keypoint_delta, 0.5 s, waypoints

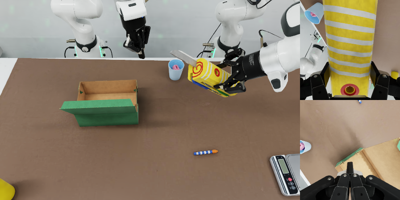R -28 561 606, 16 97 -15, -52 -4 -86, 0. L 226 591 532, -62 72 31, -11 31 -95, 69. Camera 896, 0 81 59, 100 0 0

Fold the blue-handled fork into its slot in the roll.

R490501516497500501503501509 L465562534573530507556565435
